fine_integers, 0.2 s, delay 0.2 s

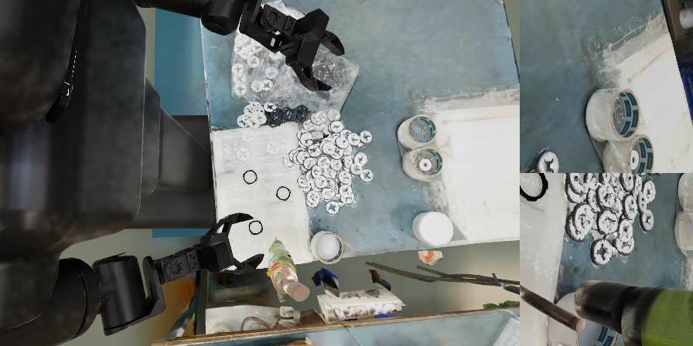R 240 -211 107, 78 22 -58, 28 -96 1, 87. L 444 201 121, 82 -26 -51, -35 -94 -7, 89. Camera 245 -121 837, 0 9 -100, 100 0 0
23958,-21130,10652,-26644,-3849,-13760,8653,44433,20067,12132,25840,-5186,14941,8878

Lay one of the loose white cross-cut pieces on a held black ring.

22136,-18045,9290,-25566,-5617,-13441,6324,40918,16221,11711,26965,-7943,11374,6651
